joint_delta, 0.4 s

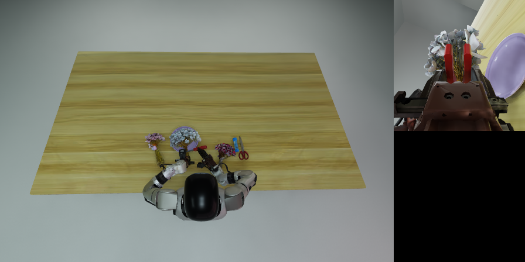R joints -40 -40 101 -12 -45 57 -26, 289 -7 160, 80 59 -2, 20 -30 -93, 32. L joints -16 37 -37 -29 -102 29 72, 251 66 115, 53 -17 -83, -8 96 -25, 12. Camera -35 16 1167, 40 0 -92, 0 -100 0

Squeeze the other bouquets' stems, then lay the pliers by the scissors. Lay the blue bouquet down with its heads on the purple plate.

R500499499498499496505519 L500500500499501499498488
